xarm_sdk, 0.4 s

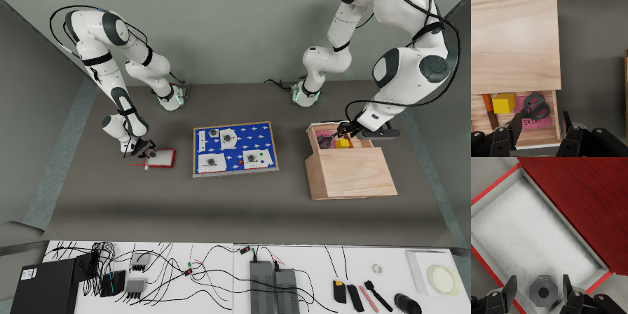R 448 -590 48, 13 16 -98, 74 -67 -1, 58. L 502 504 396, 0 0 -100, 0 -100 0, 53. Camera 833 38 1054, -33 -4 -94, 0 100 -4
right.set_servo_cartesian([448.5, -590.0, 47.7, -179.4, -12.2, 47.9])
right.set_gripper_position(556)
left.set_servo_cartesian([501.8, 504.3, 396.5, -179.9, 0.0, -0.3])
left.set_gripper_position(504)

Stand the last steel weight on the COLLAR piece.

right.set_servo_cartesian([451.4, -591.4, 46.2, -179.8, -12.0, 48.0])
right.set_gripper_position(560)
left.set_servo_cartesian([501.6, 504.2, 396.3, -180.0, 0.0, -0.3])
left.set_gripper_position(498)
